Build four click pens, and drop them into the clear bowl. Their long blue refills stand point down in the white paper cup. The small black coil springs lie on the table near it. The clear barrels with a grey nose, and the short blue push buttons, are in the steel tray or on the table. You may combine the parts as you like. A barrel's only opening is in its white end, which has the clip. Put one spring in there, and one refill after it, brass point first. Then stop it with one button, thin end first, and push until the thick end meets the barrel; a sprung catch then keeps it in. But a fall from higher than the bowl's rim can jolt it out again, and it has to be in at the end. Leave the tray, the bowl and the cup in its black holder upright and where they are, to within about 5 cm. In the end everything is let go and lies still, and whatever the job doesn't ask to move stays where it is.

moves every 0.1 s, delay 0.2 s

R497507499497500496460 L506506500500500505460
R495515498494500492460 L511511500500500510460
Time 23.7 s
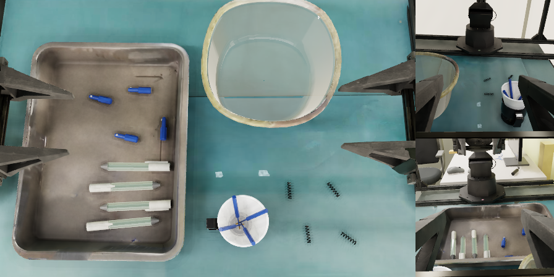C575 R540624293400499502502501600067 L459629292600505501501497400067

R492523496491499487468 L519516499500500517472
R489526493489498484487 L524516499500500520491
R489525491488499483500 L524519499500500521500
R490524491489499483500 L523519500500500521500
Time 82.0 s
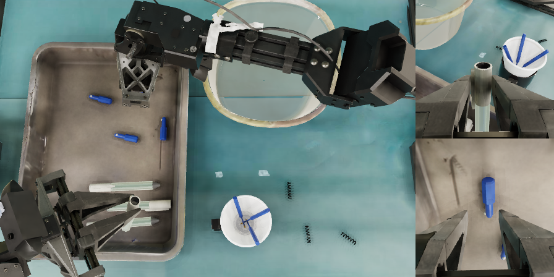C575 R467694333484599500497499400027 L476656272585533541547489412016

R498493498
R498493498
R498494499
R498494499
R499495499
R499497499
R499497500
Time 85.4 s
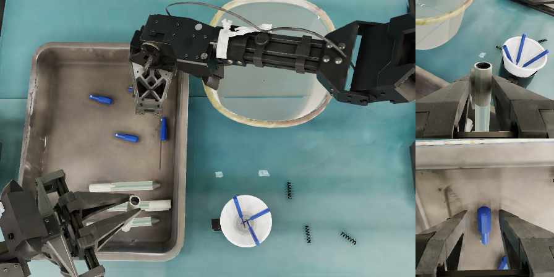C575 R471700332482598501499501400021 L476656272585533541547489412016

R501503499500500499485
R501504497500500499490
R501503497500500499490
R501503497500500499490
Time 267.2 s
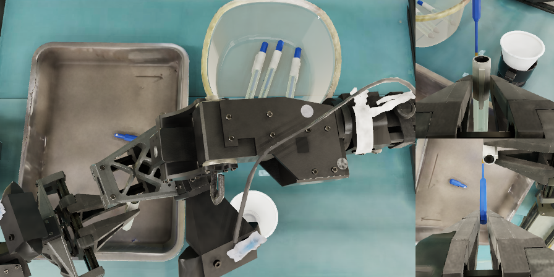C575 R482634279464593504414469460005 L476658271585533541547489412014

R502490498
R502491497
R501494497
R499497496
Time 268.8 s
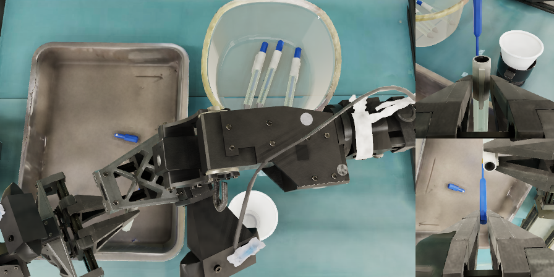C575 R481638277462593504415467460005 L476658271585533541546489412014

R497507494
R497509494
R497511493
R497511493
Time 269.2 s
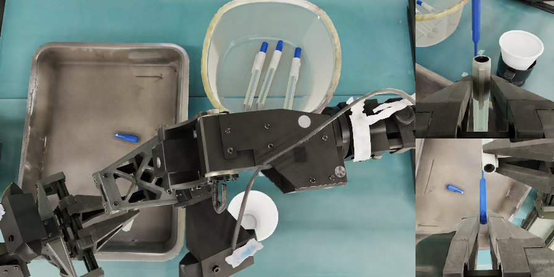C575 R481639277462592504415466460005 L476658271585533541546489412014

R497511492
R497513492
R496513492
R496514492
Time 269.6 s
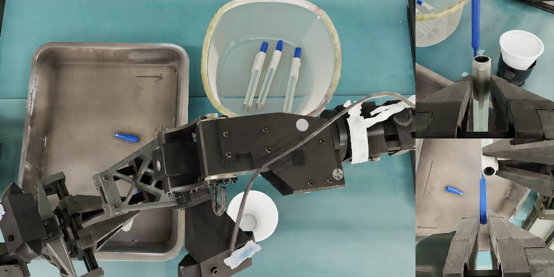C575 R480640277461592504415466461005 L476658271585534541546489412014

R496515492
R496515491
R500500500500500500495 L501498501
R500500500 L501498500
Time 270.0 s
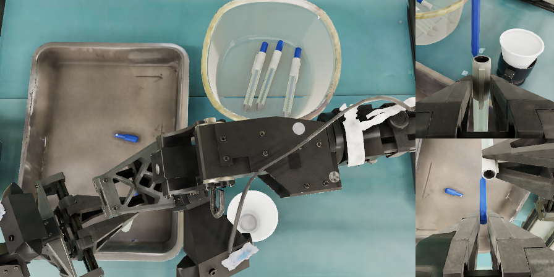C575 R480642277461592504415466461005 L476658271585534540546489412014

hold
hold
hold
R501495500
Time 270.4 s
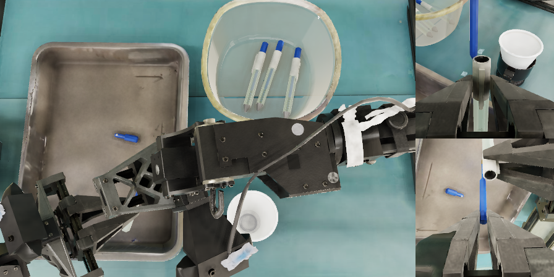C575 R480642277461592504415466461005 L476658271585533540546489412014

R502490501
R503484503
R503477505
R504473507
R504471510499500502495
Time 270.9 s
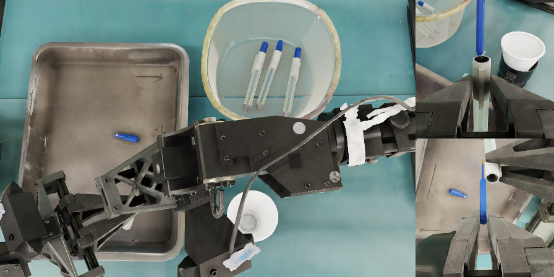C575 R482639277463593504414468461005 L476658272585533541547489412014

R504471510
R504472512500500501495
R502479513
R500488511
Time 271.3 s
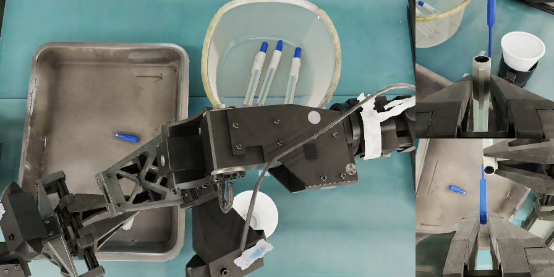C575 R483632277464593502415468459005 L476658272585533541547489412014

R498493509
R498493508
R498492508
R498493508
R498493508
R499495507
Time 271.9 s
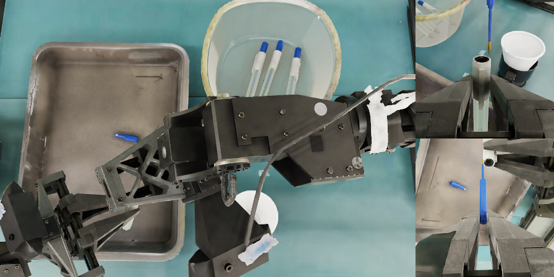C575 R483631278463593503415467459005 L476658271585533541547489412014

R499496505
R500497503
R500498501
hold
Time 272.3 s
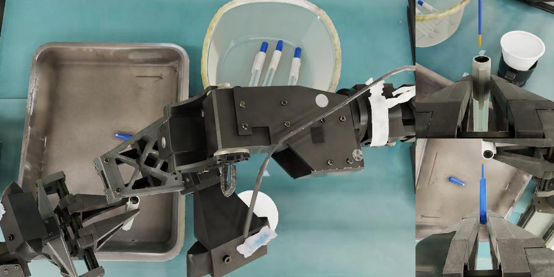C575 R483630279463593503415467460005 L476658271585533541547489412014

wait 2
R499501499
R498502497
R498504495
R497505494
R497506495
R498506495
R498507495
R498507495
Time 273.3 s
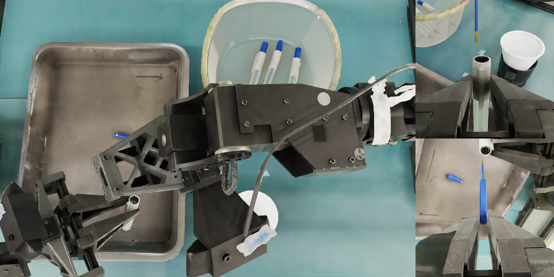C575 R483629279461592503415466460005 L476658271585533541547489412014

R498508495
R498508495
R498508495
R499508496
R500508498
R500509498
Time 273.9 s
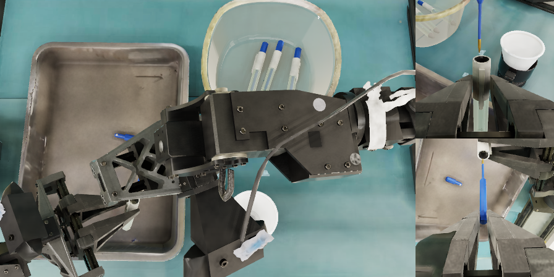C575 R482630278461592503415465460005 L476658271585533541547489412014

R501511498
R501512498
R500513498
R500513498
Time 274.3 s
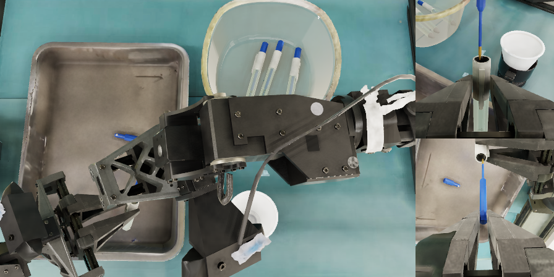C575 R481632278461592503415465460005 L476658271585533541547489412014

R501512498
R501514498
R500515498
R500514497
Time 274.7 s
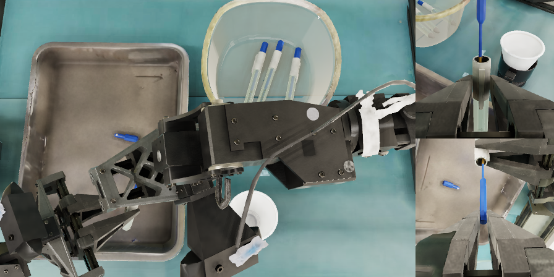C575 R481634277460592503415465460005 L476658271585533541547489412014

R500514498
R500514498
R500514498
R500514498
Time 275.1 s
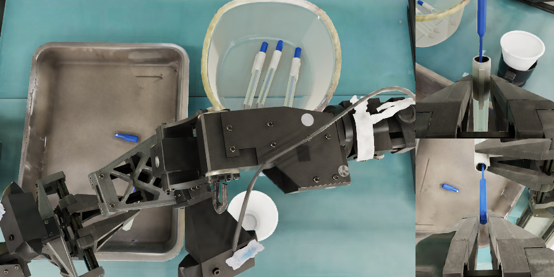C575 R480636276461592503415465460005 L476658271585533541547489412014

R500515498
R501514498
R501514497
R500514498
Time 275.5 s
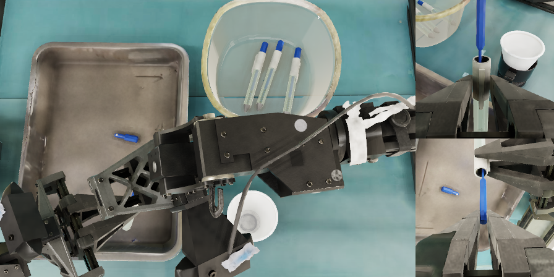C575 R479639276461592503415465460005 L476658271585533541547489412014

R500514498
R500515498
R500514498
R500514498
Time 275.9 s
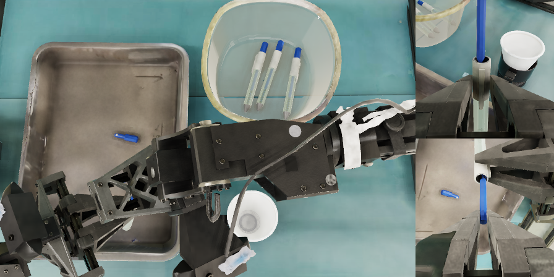C575 R479641275461592503415465460005 L476658271585533541547489412014

R499514498
R499514498
R499513498
R499513498
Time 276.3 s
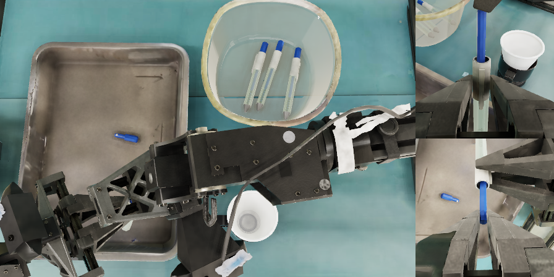C575 R478644274461592503415465460005 L476658271585534541547489412014

R499513498
R499513498
R498512498
R498513498
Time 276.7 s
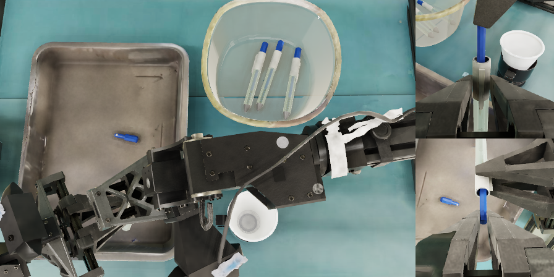C575 R477647273462592503415466460005 L476658271585533541546489412014

R499511499
R500508499
R500505500
R500505500
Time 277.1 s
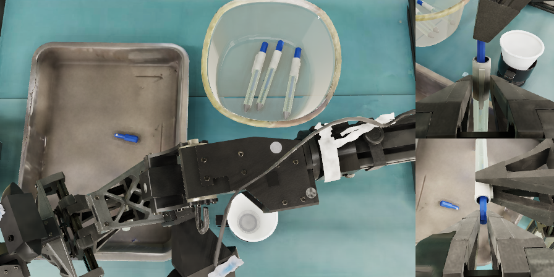C575 R477648273462592503415466460005 L476658271585533541546489412014

R500505500
R500504501
R501503501
R501502501
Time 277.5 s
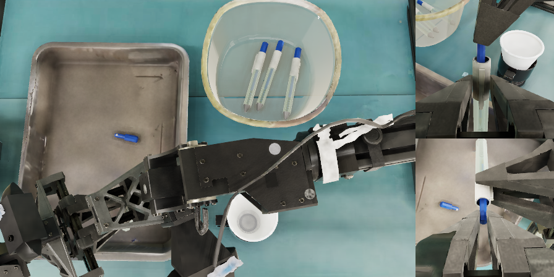C575 R477649273462592503415466460005 L476658271585533541546489412014

hold
hold
hold
R501501501499500500523
R501501501499500500523
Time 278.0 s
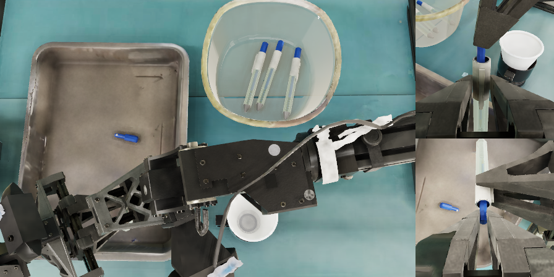C575 R477649273462592503415466460005 L476658271585533541546489412014

R500499501500500500517
R500497501
R500497501
R499497501
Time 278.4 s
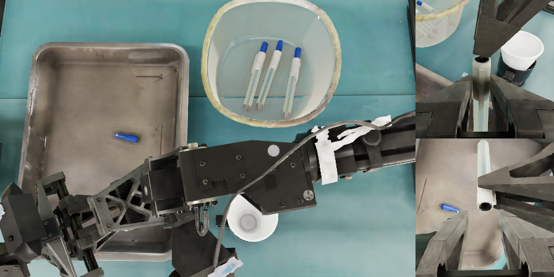C575 R477650273462593503415467460027 L476658271585533541546489412014

R499497500
R501491503
R502484506
R497490518502494499500
R491497530504489498500
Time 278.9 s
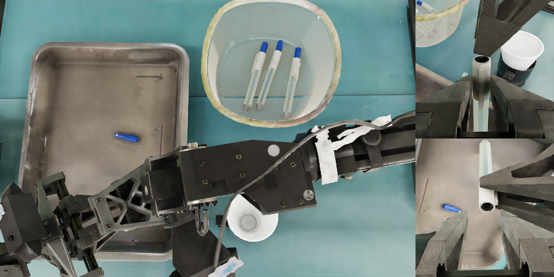C575 R477649274464593503415468458027 L476658271585533541546489412014

R490502530503492498500
R489515530504492497500
R486521526504490496500
R485524526504488496500
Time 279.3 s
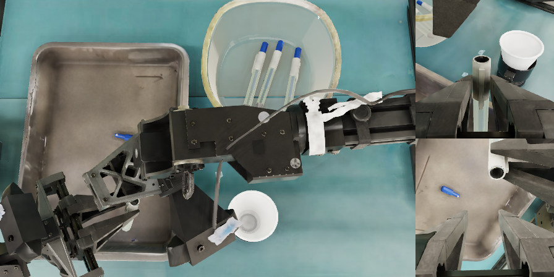C575 R475650283465594503419472448027 L476658271585533541546489412014

R485525529504488496500
R485525531504488496500
R485523528504489496500
R486524527504488496500
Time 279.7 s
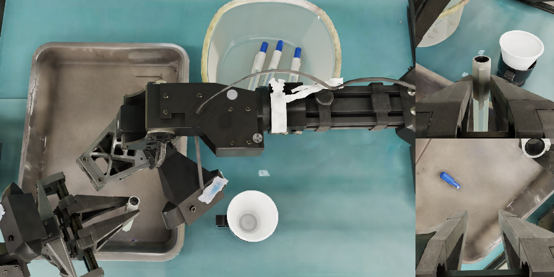C575 R469660294470595503429480432027 L476658271585533541546489412014

R486526526504486496500
R488522522503488497500
R490524520504488496500
R490529520505485496500
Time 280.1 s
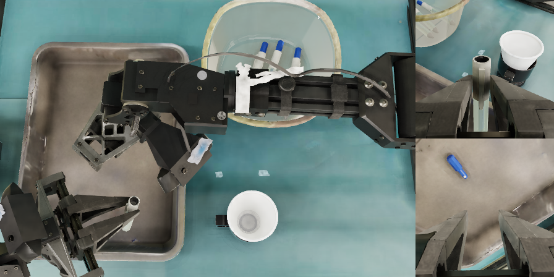C575 R465668303474597503440487421027 L476658271585533541546489412014

R494522513503489497500
R495524510503488497500
R495524509503486497500
R497522507503489497500
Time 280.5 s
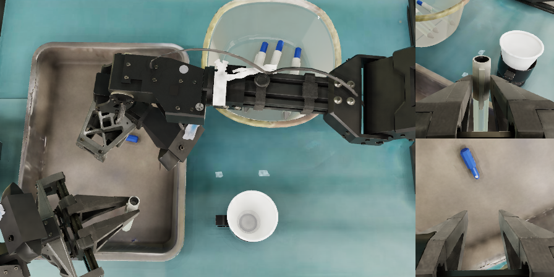C575 R463676307478597503452492413027 L476658271585533541546489412014

R498519505502490498500
R498516503502490499500
R498516503502491499500
R500514503502493498500
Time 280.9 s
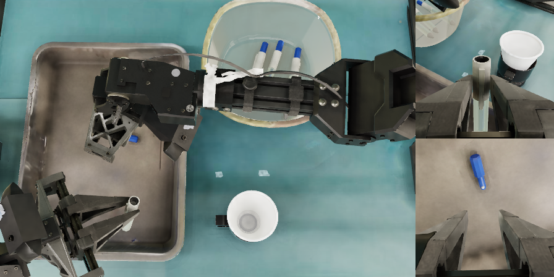C575 R462684308480598503465496406027 L476658271585533541546489412014

R500512502502494498500
R499508502502495499500
R499507502502495500500
R499506502501495500500
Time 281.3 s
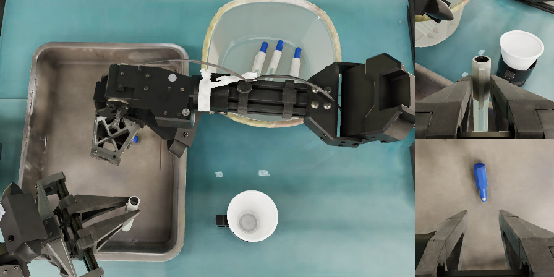C575 R462689308482598503473498404027 L476658271585533541546489412014

R500508501501496499500
R502510501501496498500
R501507502
R501502502
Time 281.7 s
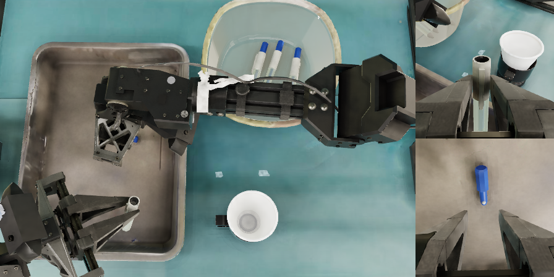C575 R462692308483598503478499402027 L476658271585533541546489412014

hold
R500499502
R500499502
R500499502
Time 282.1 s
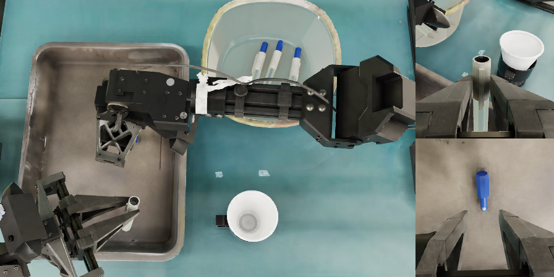C575 R462693309483599503479499402027 L476658271585533541546489412014

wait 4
R505503499
R511507498
R516508496
R518506496
R514505496
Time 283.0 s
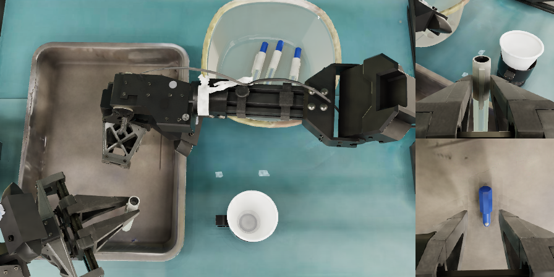C575 R465697308485599503479500402027 L476658271585533541546489412014

R509505497
R504503498
R502504498
R502503498
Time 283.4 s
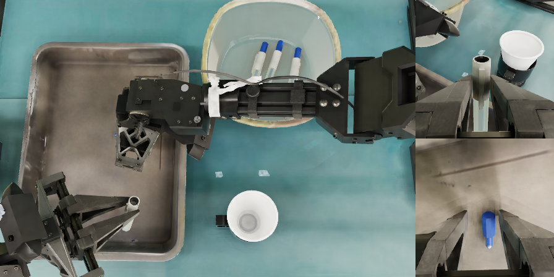C575 R468700308483598503479500402027 L476658271585533541546489412014

R501503498
R502504498
R501503498
R500503498
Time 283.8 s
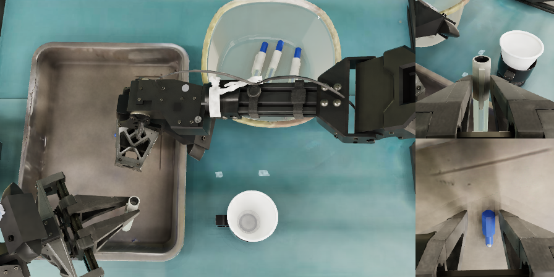C575 R468700308482598503479499402027 L476658271585533541546489412014

R500504498
R500504498
R501504498
R500503498
R501504498
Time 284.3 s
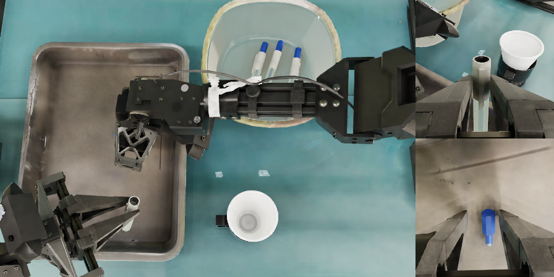C575 R467700308482598503479499402027 L476658271585533541546489412014

R501503498
R500503498
R500503498500499500472
R501503498500499500472
R501503497500499499485
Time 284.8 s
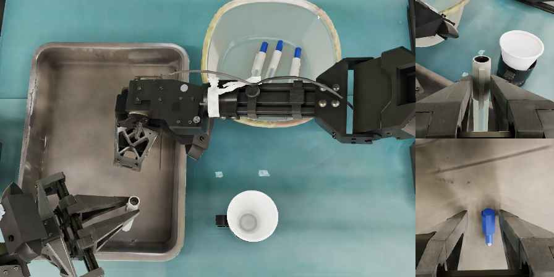C575 R467700309482598504479500402012 L476658271585533541546489412014

R502503497500500499490
R502503497500499499490
R501503497500499499490
R502498497
